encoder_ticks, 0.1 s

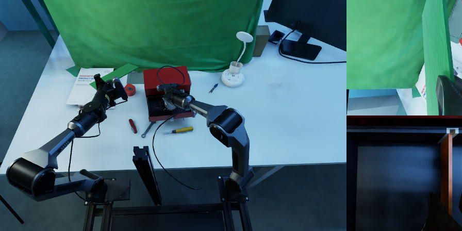R joints 44 112 -84 -19 47 45, 372 -21 101, 41 5 -91, 14 -99 1, 27. L joints -26 67 -47 78 25 -9, 375 237 279, 93 3 -35, -33 -27 -90, 4. Camera -199 -25 914, 54 -1 -84, -2 -100 0
2549,3319,1092,1832,2587,2559,27,1747,2814,1513,2940,2333,1942,4

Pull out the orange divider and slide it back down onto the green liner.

2544,3330,1103,1823,2559,2574,26,1747,2814,1513,2940,2333,1942,0
